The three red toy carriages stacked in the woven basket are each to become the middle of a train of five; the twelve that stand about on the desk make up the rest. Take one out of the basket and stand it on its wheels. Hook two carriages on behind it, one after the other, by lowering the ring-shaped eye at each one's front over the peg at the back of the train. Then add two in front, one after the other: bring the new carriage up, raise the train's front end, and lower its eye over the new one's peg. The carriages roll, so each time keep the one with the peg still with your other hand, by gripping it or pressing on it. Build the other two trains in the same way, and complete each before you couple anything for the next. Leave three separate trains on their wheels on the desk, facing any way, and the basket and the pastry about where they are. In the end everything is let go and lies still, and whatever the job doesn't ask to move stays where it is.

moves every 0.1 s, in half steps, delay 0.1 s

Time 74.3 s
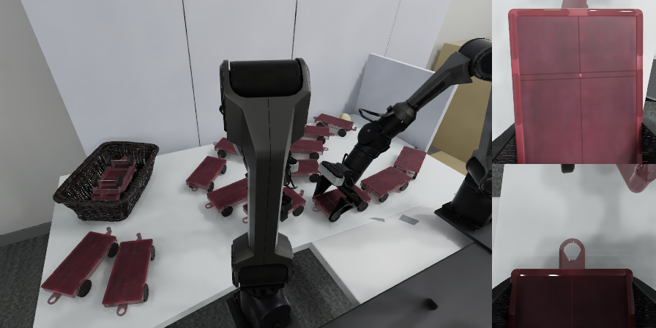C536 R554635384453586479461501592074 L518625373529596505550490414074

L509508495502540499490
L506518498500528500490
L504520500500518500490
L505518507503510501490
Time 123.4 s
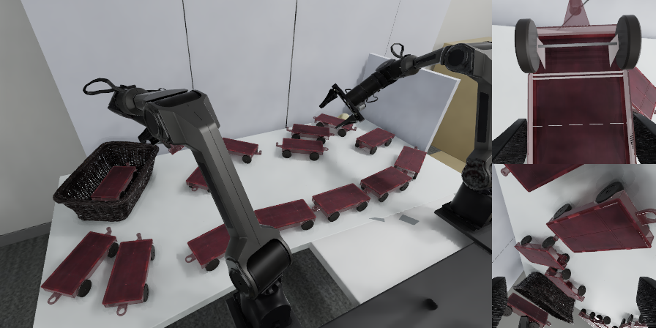C536 R571604469424565497547550427093 L448602434531571563582447520074

R430468496512502538500 L567470531505492475490
R437470498511504536500 L566468529504492475490
R446476499509504531500 L566468529504492475490
R452480498508504527500 L568468528504492475490
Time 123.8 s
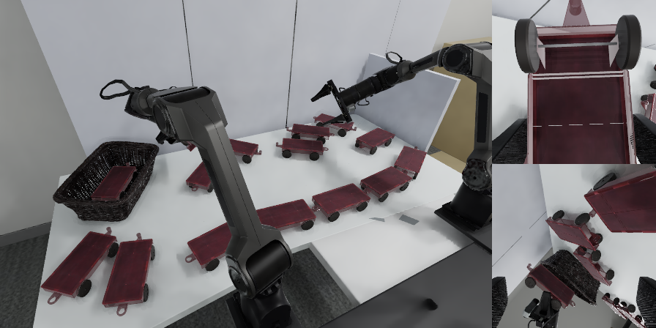C536 R561600469413549502534563430093 L459601439537567565573436524074

R459482498508504523500 L567468526501492474490
R465484498507504519500 L569468526501492474490
R476490498505502513500 L569468526501492474490
R485494499503502508500 L569468526501494474490
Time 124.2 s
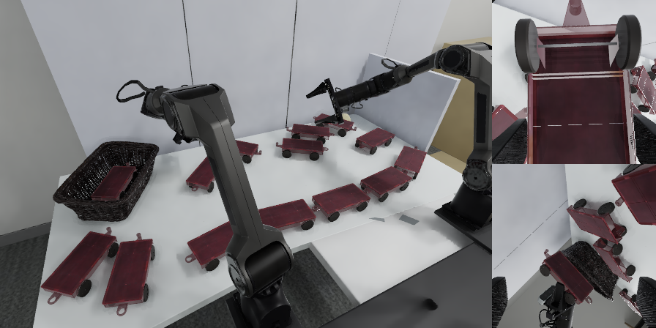C536 R555597469408540507525569432093 L470601443543562565562427529074

R490498497 L568468524500494472490
R492500496 L568468524498494473490
R493498494 L570468521498494473490
R493498494 L570468523498494473490
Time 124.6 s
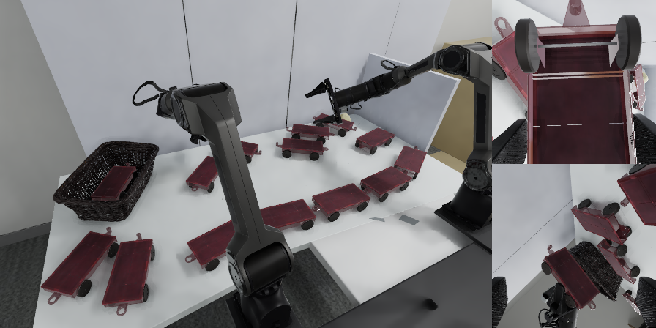C536 R555597469408538508523570432093 L481601446548558566550420533074

R494498496 L570468521498494471490
R497498497 L570468521496496472490
L572468520496496472490
L572472520494496472490
